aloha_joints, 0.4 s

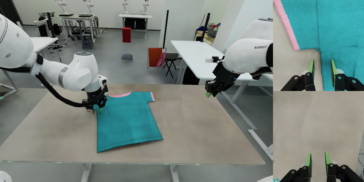R joints 7 -32 -5 -148 1 126 -5, 418 -385 185, 18 4 -98, 16 -99 -1, 34. L joints 1 0 -24 -139 1 140 -34, 440 213 27, 0 0 -100, 21 -98 0, 34. Camera -76 6 578, 79 -3 -61, -1 -100 3
[0.015, 0.004, -0.427, -2.434, 0.015, 2.450, -0.585, 0.42, 0.118, -0.552, -0.086, -2.589, 0.016, 2.197, -0.081, 0.42]

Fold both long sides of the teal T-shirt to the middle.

[0.014, 0.025, -0.427, -2.447, 0.032, 2.486, -0.600, 0.42, 0.118, -0.552, -0.085, -2.589, 0.015, 2.197, -0.081, 0.42]
